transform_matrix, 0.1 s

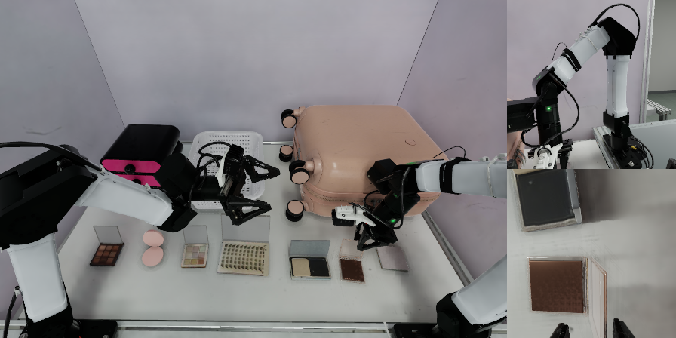R 223 -281 73, -9 35 -93, 98 -12 -14, 28. L 195 -29 308, -23 -94 24, -97 24 0, 91. Camera -166 0 682, 75 1 -67, 1 -100 0
right matrix: 0.160 0.983 -0.092 0.223 0.931 -0.120 0.345 -0.281 0.328 -0.141 -0.934 0.073; gripper: 0.028
left matrix: 0.054 -0.972 -0.229 0.195 0.237 0.235 -0.943 -0.029 0.970 -0.003 0.243 0.308; gripper: 0.091

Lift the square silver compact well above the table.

right matrix: 0.184 0.974 -0.135 0.212 0.922 -0.124 0.366 -0.283 0.339 -0.192 -0.921 0.067
left matrix: 0.054 -0.972 -0.230 0.195 0.236 0.236 -0.943 -0.029 0.970 -0.004 0.242 0.308
